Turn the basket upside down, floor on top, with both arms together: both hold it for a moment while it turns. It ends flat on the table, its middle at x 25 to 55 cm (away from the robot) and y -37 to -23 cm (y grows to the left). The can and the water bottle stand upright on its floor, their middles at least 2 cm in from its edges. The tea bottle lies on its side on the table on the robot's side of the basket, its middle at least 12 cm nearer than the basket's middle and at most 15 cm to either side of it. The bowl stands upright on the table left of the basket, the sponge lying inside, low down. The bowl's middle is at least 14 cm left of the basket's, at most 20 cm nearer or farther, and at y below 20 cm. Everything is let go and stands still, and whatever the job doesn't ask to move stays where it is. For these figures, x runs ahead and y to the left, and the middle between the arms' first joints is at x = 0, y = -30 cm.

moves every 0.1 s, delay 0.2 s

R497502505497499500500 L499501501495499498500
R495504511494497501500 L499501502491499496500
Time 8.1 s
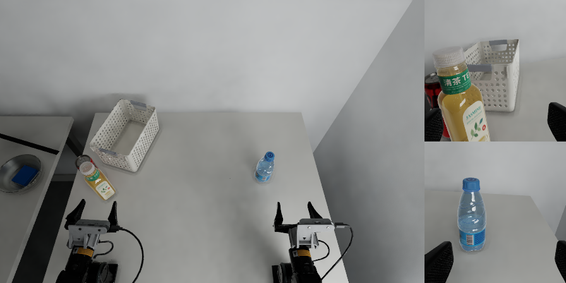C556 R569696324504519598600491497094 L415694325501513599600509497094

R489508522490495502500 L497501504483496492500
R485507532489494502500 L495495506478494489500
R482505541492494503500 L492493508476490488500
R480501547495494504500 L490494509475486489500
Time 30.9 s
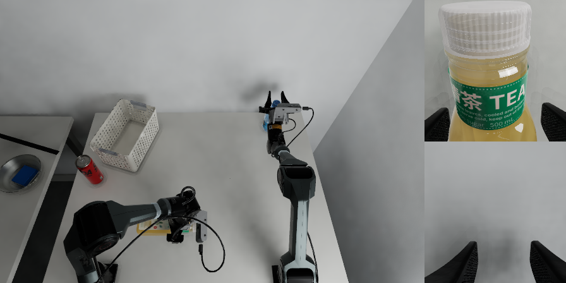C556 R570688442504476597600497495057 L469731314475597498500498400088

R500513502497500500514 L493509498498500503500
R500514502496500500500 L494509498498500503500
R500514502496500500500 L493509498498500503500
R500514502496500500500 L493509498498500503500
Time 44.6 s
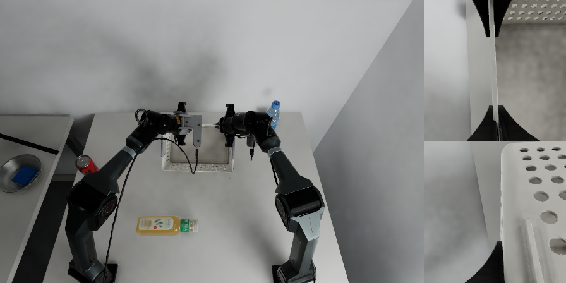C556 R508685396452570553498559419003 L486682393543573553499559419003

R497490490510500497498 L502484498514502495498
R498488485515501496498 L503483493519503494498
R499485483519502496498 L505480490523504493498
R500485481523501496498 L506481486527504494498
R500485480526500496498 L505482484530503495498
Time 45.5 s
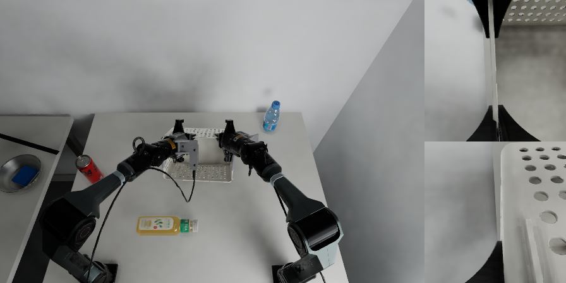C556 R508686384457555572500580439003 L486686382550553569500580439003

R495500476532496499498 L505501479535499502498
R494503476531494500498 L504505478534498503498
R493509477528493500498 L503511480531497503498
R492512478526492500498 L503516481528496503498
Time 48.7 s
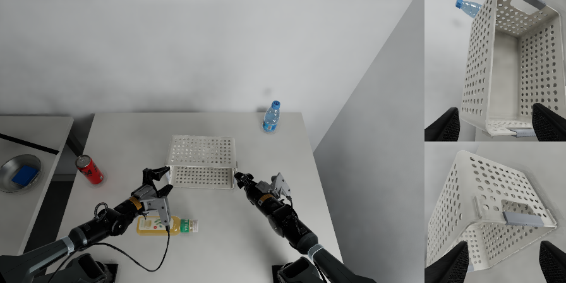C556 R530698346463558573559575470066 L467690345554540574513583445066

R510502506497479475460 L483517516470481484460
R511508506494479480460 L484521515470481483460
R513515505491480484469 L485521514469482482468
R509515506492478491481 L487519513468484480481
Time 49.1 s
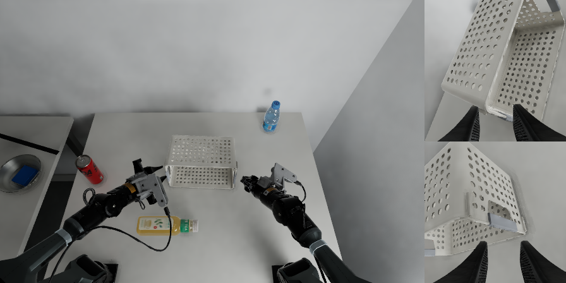C556 R534697345466570563582555484025 L461689349549555568539557427026

R504512506493476496500 L489519512467485478500
R498505511498474502500 L491518511467486476500
R494499515502472507500 L492517509467487474500
R492495520507472512500 L494516508468488471500
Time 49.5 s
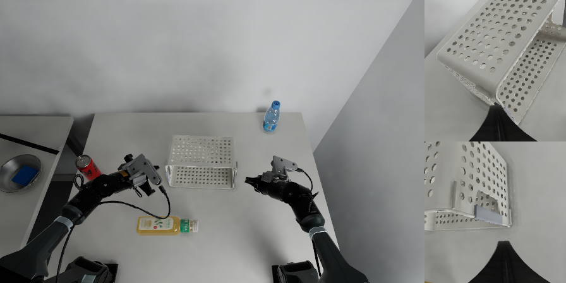C556 R538700347459577550588547500000 L457690353550563559561523424000

R491493523510472516500 L496515507468489469500
R487496531508475520500 L499513508469491467500
R483497536504477522500 L501510510470493465500
R477503538495483519500 L506513521471496465500
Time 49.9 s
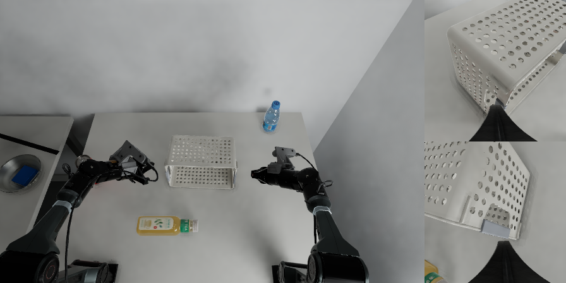C556 R539699355441568543580553527000 L452691356559564549573484433000

R474507537488488514500 L511515530472499465500
R471509535483493510500 L515521536471501472500
R469510532480495507500 L519523535469503478500
R471508521482496505500 L521523530468503485500
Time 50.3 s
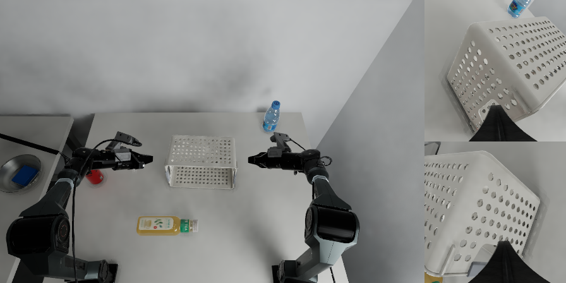C556 R537703371429561534570563534000 L451695366573557539568448448000

R474505512484496505500 L522523523467504489500
R480500501489496505500 L521519513471504492500
R483495493493495505500 L518515505476504494500
R485493488496494505500 L515508496483503494500
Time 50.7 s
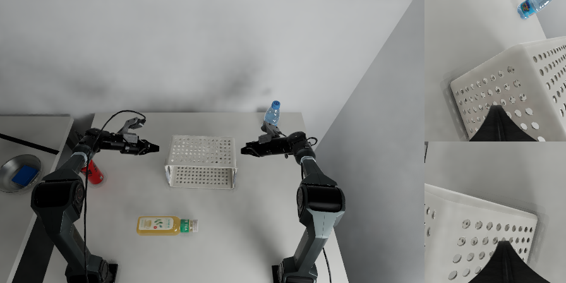C556 R532708382429566525570567522000 L453703381577559525564431467000

R485491488497494506500 L513502490489504493500
R486491488497494506500 L512499487492504492500
R486491488497494506500 L511498486493504492500
R486491488497494506500 L511498487493504492500
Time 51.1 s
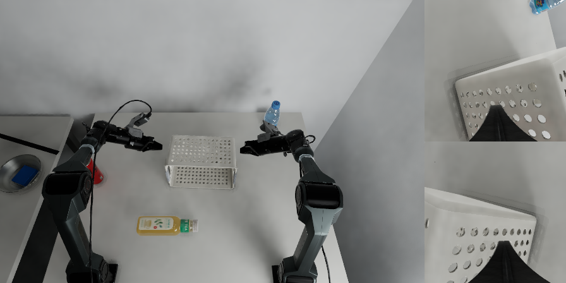C556 R532709383429566524571568520000 L455706384576562518565428476000

R486491488497494505500 L511497487493504492500
R486491488497494505500 L511497487493504493500
R487492489498495505500 L511497487494504493500
R489493490498495505500 L511498487494504492500
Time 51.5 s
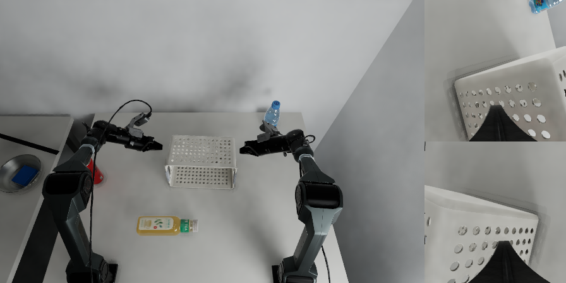C556 R531708383429566523570568521000 L455706384576562518565428476000

R490493491498495504500 L511498486494504492500
R489493491498496504500 L511498486493503492500
R490493491498496504500 L511498487493503492500
R490494491498496504500 L511498487493503492500
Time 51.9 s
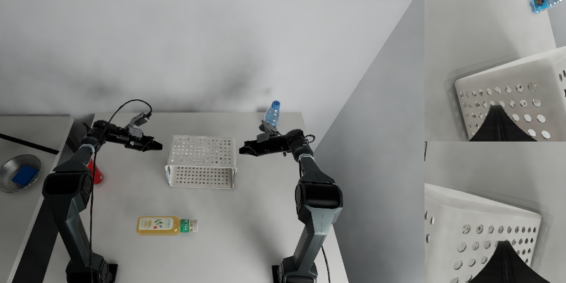C556 R531708382428566522570569521000 L455706385576563518565428476000

R490494491498496504500 L511498486494504492500
R490494491498496504500 L511498486494504492500
R490493491498496504500 L511498487493503492500
R490494491498496504500 L511498487493503492500
R491494492498497504500 L511498486493503492500
R492494494499497504500 L511498487494504492500
R492494494499497503500 L511498487494504492500
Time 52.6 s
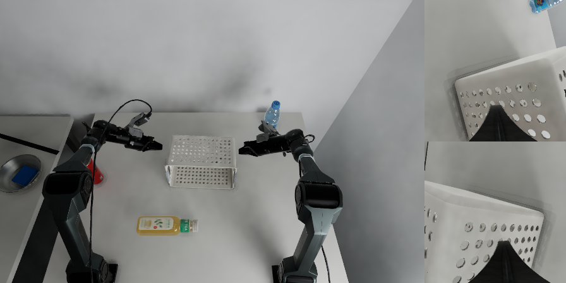C556 R530708382427566521569569521000 L455706385576563518565428476000

R493494494499497503500 L511498486493503492500
R493494494499497503500 L511498486493503492500
R493494494499497503500 L511498486493503492500
R493495494499498503500 L511498487494504492500
R493495495499498503500 L511498487494504492500
R494495496499498503500 L511498486493503492500
R494495496499498503500 L511498486493503492500
R495495496499498503500 L511498486493503492500
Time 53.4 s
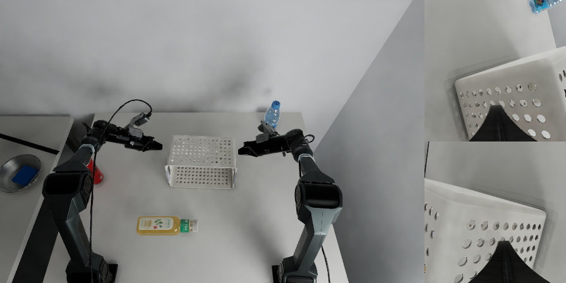C556 R530708381427565520568570522000 L455706385576563518565428476000

R495495497499499503500 L511498487494504492500
R495496497 L511498486494504492500
R495496497 L511498486493503492500
R490497499498499502500 L516499487493503493500
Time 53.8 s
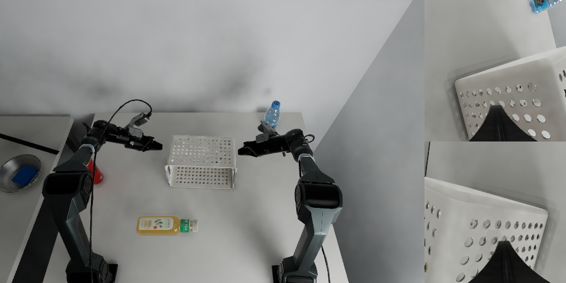C556 R530708381427565519568570522000 L455706385576563518565428476000

R483499500497500501500 L523500488492503493500
R477500501496500501500 L530502489492504493500
R476502503496501500500 L532503490492503494500
R476502503496501500500 L531504491492502494500
R477503503497502500500 L530503492492502494500
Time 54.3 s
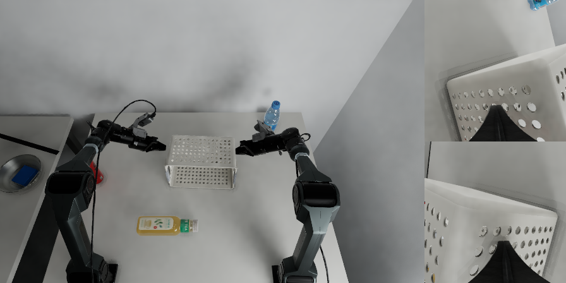C556 R525707381426565518568571520000 L459707384576563516565428476000

R482501501 L533503490492503494500
R482500497 L538503486491504493500
R482499494498497502500 L536502482490505492500
R481499492498496502500 L534501479490506491500
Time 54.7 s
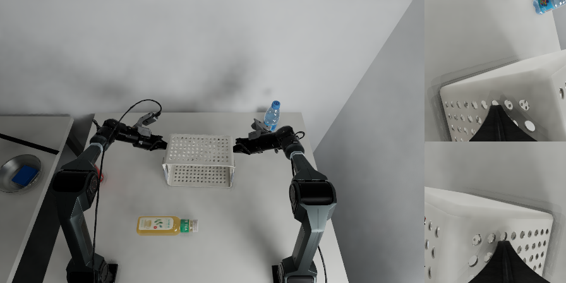C556 R524709384429567521570569515000 L461708387574565518568430478000

R481498492497495503500 L533500477490507491500
R480498491497495503500 L532500477490507491500
R480490494501496503500 L531492480494507490500
R479481496505496503500 L530484483498507490500
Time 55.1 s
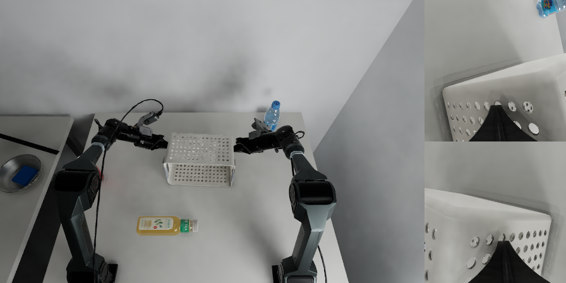C556 R525709385430568522571568515000 L462709388573566519568430479000

R479475502511496503500 L529477489504507491500
R478469507517496502500 L529470494509507490500
R477464513522496503500 L528465500514506490500
R476462516524496503500 L528463505517506489500
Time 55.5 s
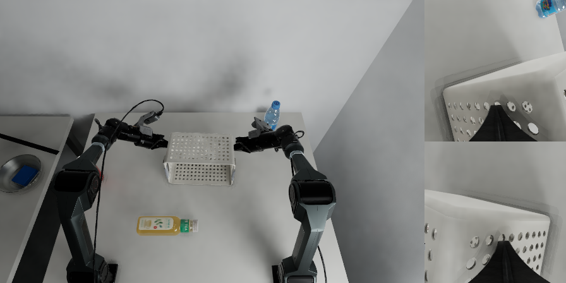C556 R525708387431568525572567518000 L462708389572565522569432475000

R476464517524495503500 L528464509518506489500
R475465517525495503500 L528466510519506488500
R474466518525494504500 L527467512519506488500
R473467518525494504500 L527468512520507488500
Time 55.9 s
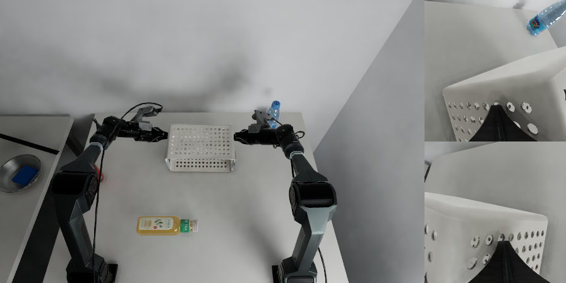C556 R525702396433562541574558534000 L462701396572559536569441459000

R472471516523493503500 L527471510518507489500
R471475515522493503500 L527475509517508489500
R470478510519493503500 L528479506514508489500
R469478507517492504500 L528480503512509489500
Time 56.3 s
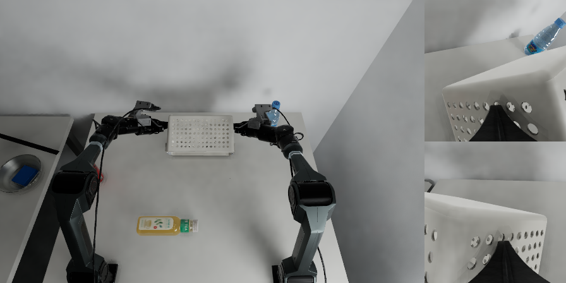C556 R524696405433550555575547547000 L462696405573548549569452445000

R469483499512491504500 L529487495507509489500
R469489492508491504500 L531493489503509489500
R468494488505490504500 L531498484500509490500
R467498485504490504500 L532502482498510490500
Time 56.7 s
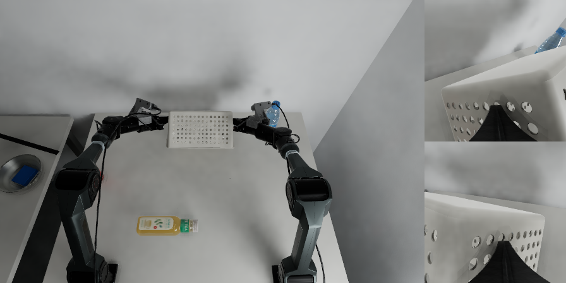C556 R524697411435543562576539552000 L461695411573541555569460439000

R467497479501490504500 L533502475496510489500
R467499472498490504500 L534501468494511489500
R467500464495489503500 L534503460491511490500
R466497459493489503500 L535501455489512490500
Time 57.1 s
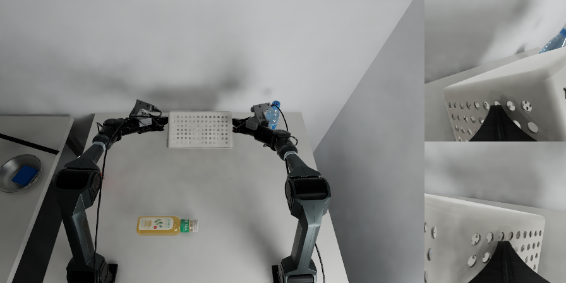C556 R524699411435541564576539552000 L461698411572540556569460440000

R466496455492489504500 L535501450487512490500
R466498451491488504500 L535502446485512490500
R465501448490487504500 L536506443484512490500
R464503447489487504500 L536508442484512490500
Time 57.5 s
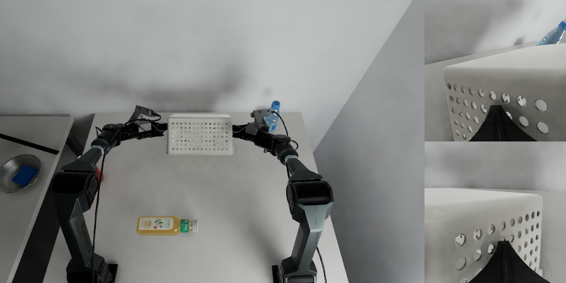C556 R524701404436546561576544547000 L461700405572544554570456443000

R463506446488487504500 L537510442483512490500
R462508446487487504500 L537512442483513490500
R462509448488487505500 L537513444483513489500
R463508451489486505500 L537512447483513489500
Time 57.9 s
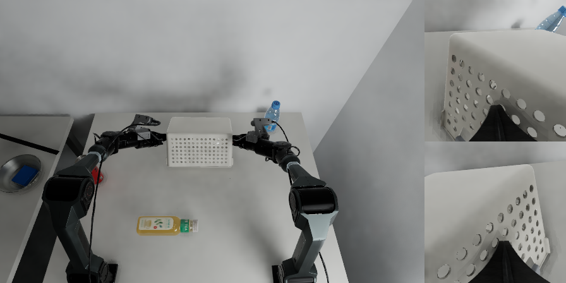C556 R524705394436553556577549541000 L460704394571551549570450450000

R463503458492486506500 L537507454486512488500
R462500462493486506500 L538503457487512487500
R463498465494486506500 L537501460488512487500
R463496466495486507500 L537499461488512487500
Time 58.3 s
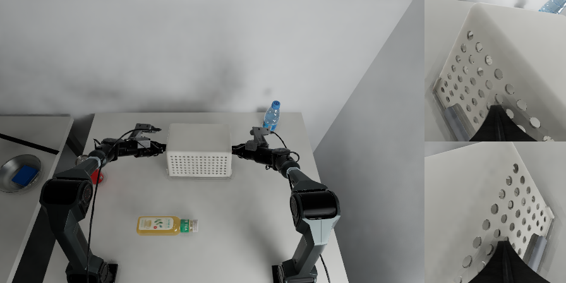C556 R523711386437559551577553535000 L460711386571556543571446455000

R464495467495486507500 L537498462489512487500
R464492470497486507500 L537495465490512487500
R464492470496486507500 L536496465491512487500
R465494469496486507500 L536497464490512487500
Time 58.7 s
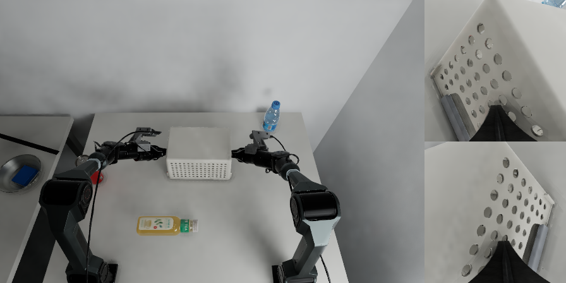C556 R523714383437561548577555532000 L460713383570558541571444458000

R465496468495486507500 L536499463489512487500
R464498468495485507500 L535501463489512487500
R465497469495486507500 L535500464489512487500
R465497470496486507500 L535500465490512487500
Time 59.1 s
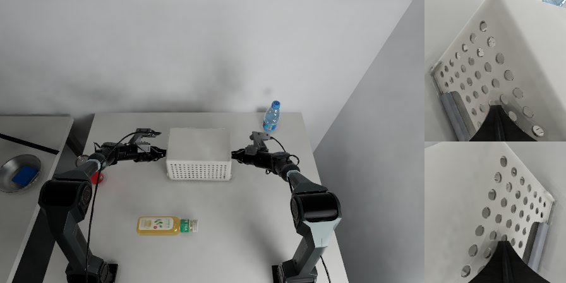C556 R523714382437561548577555531000 L460713382570559540571443458000

R465497471496486507500 L535499466490512487500
R466496471496485507500 L534498466490513487500
R466496472496485507500 L534498467490512487500
R466496472496485507500 L534498467490512487500
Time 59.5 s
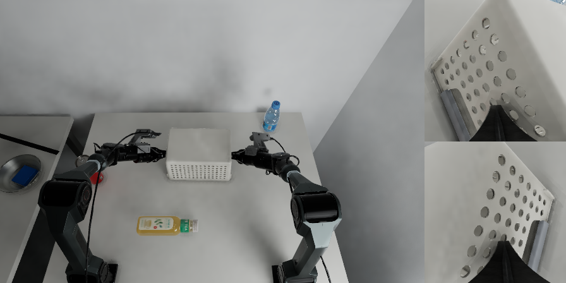C556 R523714381437561548577556531000 L460714382570559540571443459000

R466496472496486507500 L535498467491512487500
R466496472496486507500 L535498467491512487500
R466496472496486507500 L534498467491512487500
R466496472496486507500 L535498467491512487500
R466496473496486506500 L535498467491512487500
R466496473496486506500 L534498468491512487500
R466496473496486507500 L535498468491512487500
R483494477497489505500 L519496475493510489500
R501493482498491504500 L503495482495508492500
R519491486498494503500 L487493487496505494500
R537489495499498500500 L471491495498502496500
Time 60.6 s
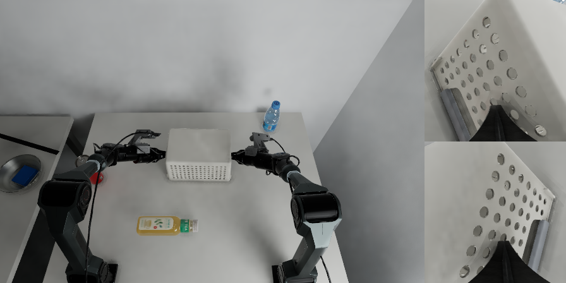C556 R523714380435561546576557532000 L459714381571559539571443459000

R549490508500506490500 L460490496498496501500
R550491517501510480500 L458491491497493506500
R543489523504513472540 L463493473495489513500
R541488527506516467540 L466499459493485519500
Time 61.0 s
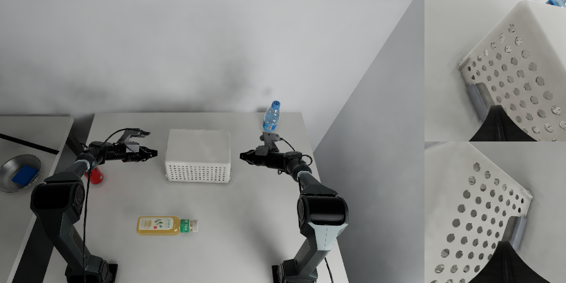C556 R534712380438564546579555529000 L447712382566562542575448459000

R539485531512519467540 L465502449494482521500
R538481535518520469540 L463504446497480522500
R538476539523518475540 L459505448503478521500
R537470543527516480532 L454506451507477520500
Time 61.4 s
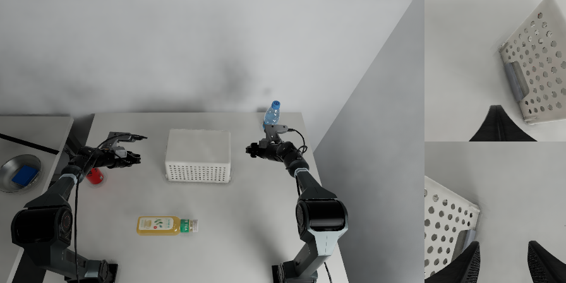C556 R545711387470578555595525517053 L433707371540575552591469474000

R539467546536513486515 L453504459513477517540
R539467549544509490505 L453501465517478515540
R535470552543505492500 L460496472524482512540
R533471555540504494500 L467491477529486510540
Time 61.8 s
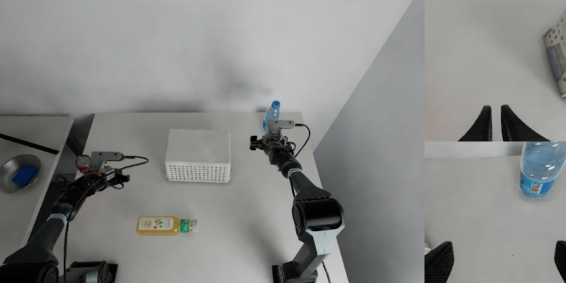C556 R557708397496567574600504501093 L419704355509573568600492496022

R522472549530501494500 L465491481528486508540
R511472542523499495500 L459492483525483507532
R502469529518497495500 L459497495519483506516
R499466519517496495500 L462502505515485505505
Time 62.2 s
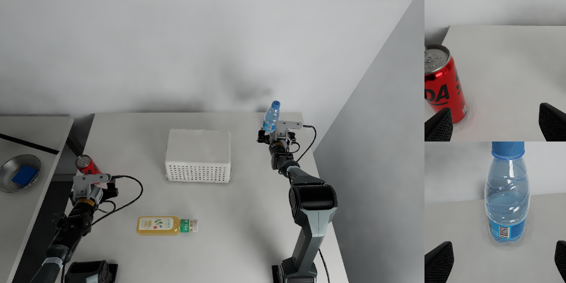C556 R568710410505547588600502493093 L407700346490548587599499512084

R498465513516496495500 L472507514509491504500
R498464512515496495500 L482512517504495503500
R498465511515496495500 L492512513
R498465511514496495500 L496510508
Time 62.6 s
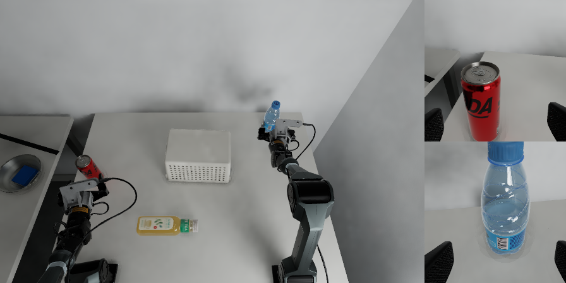C556 R568711414505544589600502493093 L397698347474532591596499527094

R498465511514496495500 L498509505
R498465510514496495500 L498509504
R498466510514496495500 L498508504
R498466510514497495500 L498508504
